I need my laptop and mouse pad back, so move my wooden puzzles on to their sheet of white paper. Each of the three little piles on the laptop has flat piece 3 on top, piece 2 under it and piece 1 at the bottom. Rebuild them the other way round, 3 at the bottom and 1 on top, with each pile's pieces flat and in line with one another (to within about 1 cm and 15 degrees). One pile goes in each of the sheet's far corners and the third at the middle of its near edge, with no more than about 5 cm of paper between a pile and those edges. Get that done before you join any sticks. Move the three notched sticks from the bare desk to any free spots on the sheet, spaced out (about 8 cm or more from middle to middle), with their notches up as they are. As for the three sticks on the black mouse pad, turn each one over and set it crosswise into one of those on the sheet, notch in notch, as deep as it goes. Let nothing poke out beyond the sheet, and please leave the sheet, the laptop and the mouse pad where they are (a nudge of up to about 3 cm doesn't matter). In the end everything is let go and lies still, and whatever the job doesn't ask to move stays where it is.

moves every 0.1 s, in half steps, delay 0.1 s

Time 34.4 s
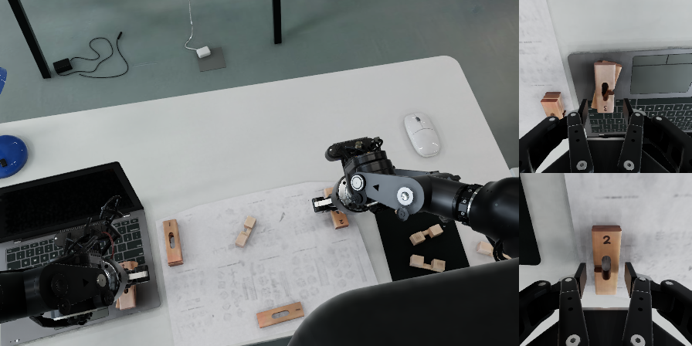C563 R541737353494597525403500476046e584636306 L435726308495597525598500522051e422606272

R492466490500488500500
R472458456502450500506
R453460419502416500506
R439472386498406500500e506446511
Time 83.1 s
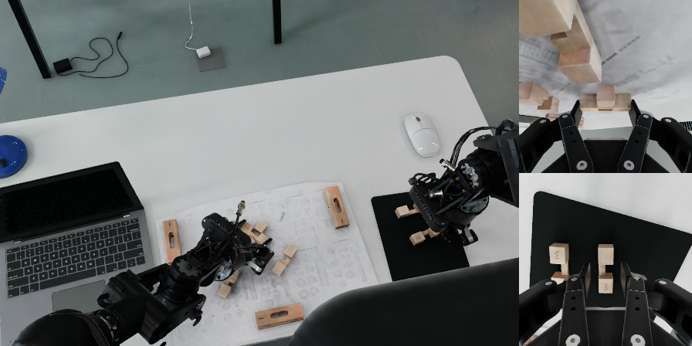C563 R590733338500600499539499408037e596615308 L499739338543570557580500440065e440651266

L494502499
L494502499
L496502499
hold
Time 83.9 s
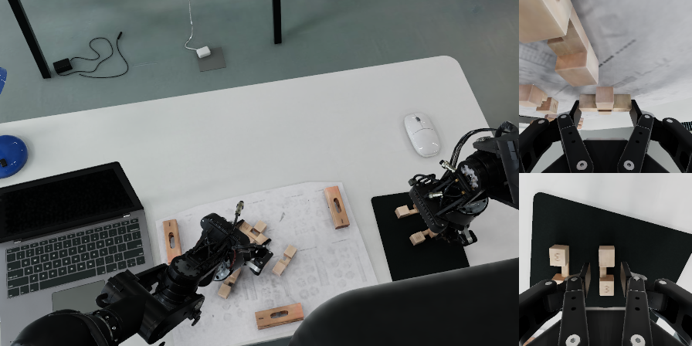C563 R591736338500600500539500408037e595617308 L498739338543570557580500440078e439651266

R498530498e477526504
R496516499500500500470e476512506 L502478500
R500506500500498500470 L502458500
R498502502500500500482 L499414496496492481500
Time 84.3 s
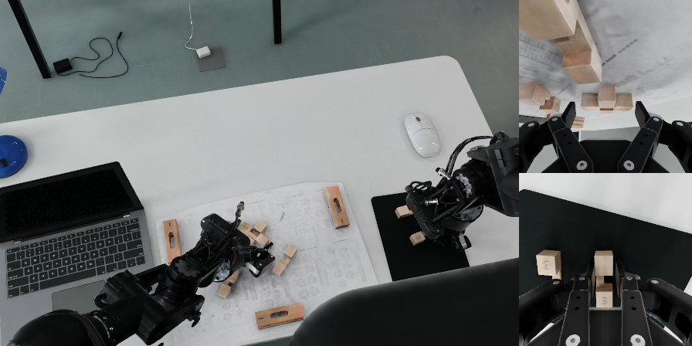C563 R590740338500600500538500408022e593621308 L499737337543571557580500440081e437650265

R502500500500500500489 L498384489489488463500
R500500498500500500489 L489372475480482445507
R502500498500500500489 L489368465476478434507
R502482500e491480504 L483386450472476425505
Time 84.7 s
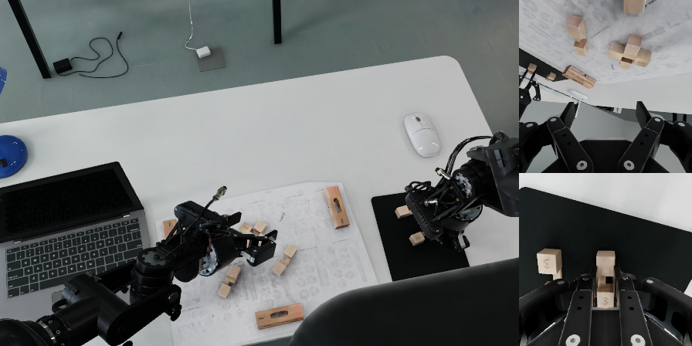C563 R590740338499600500539500408019e593620308 L500713333559560554580467450084e424643259

R500464500500502500490e493462505 L485400440469474418500
R479432502500528518490 L483424431467472418500
R468412498499558535490 L488438426467474418500
R464404497495578538490 L490458418465474418500
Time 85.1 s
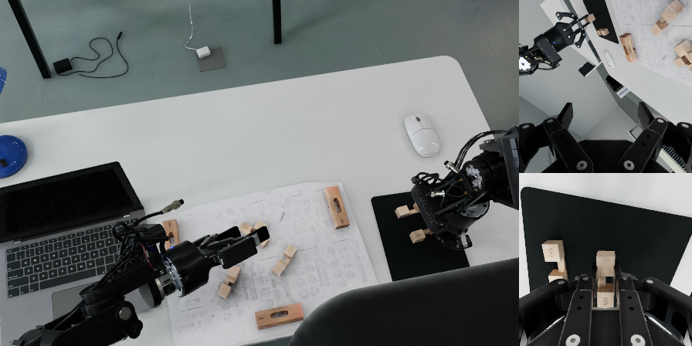C563 R588731336491600499525501403019e596613307 L499692322577530557551418475087e415642243

R456406493491588537490 L491468414467474418500
R447414489483592533490 L494486427474480438500
R444420487477592532490 L497498444482486458500
R438428486470590529490 L502500472490492480500
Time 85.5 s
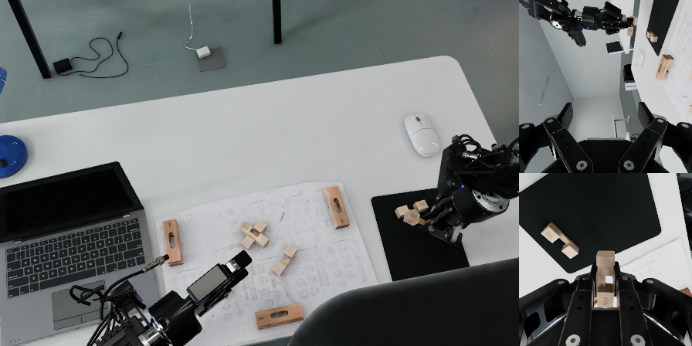C563 R578714333467594503462489408019e609601301 L498686307576502565506400497087e415647229

R436434483462590525490 L500506490495498495500
R431442480453584521490 Le511512478
R429446478447580520490 Le513514474
R427452477443574519490 L500506498
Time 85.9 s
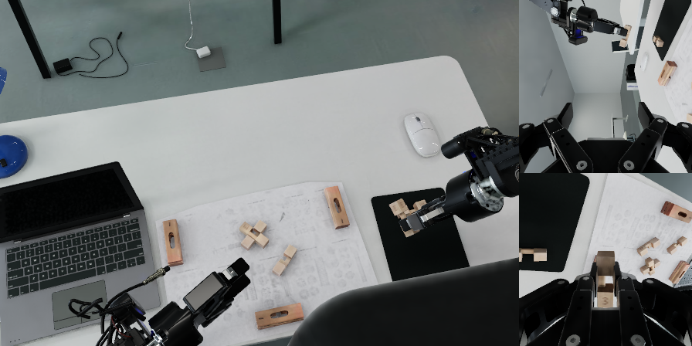C563 R564702329453588500420457459019e615597296 L498685305575500566501400499087e416649224

R427456475439570520490
R425462477435562522490 L499496504
R425466475432556523490
R426474473431550527490 Le513512476
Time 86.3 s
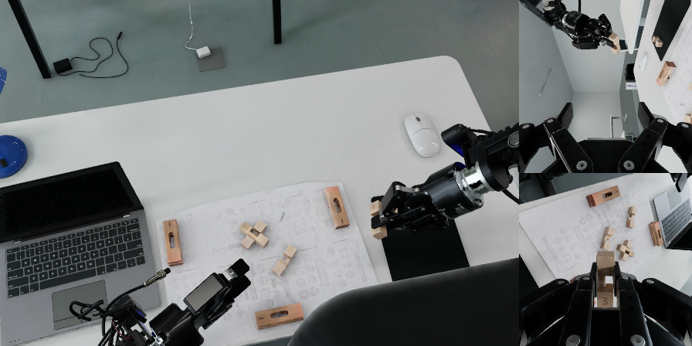C563 R548692325436576489425440527019e612597298 L498686305574500567500400500087e417650223

R427480469431548529490e479534522 Le515514474
R425484469433544531490e488548520 L501504496
R421482466433540538490
R418488463435538540490
